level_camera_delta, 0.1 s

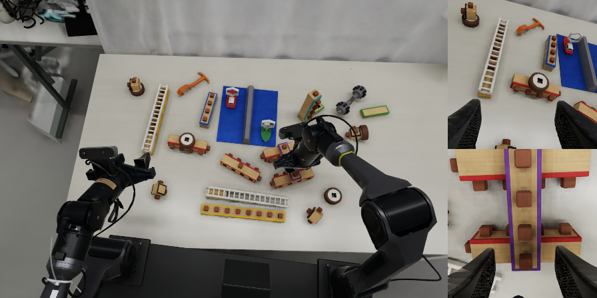R 231 867 320, -2 100 2, 96 1 28, 51. L -211 717 281, 19 61 77, 97 -23 -5, 64. Camera 950, 2 92 39, 100 -2 0

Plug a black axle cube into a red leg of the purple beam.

R499495500500500500501 L521495526480499485499
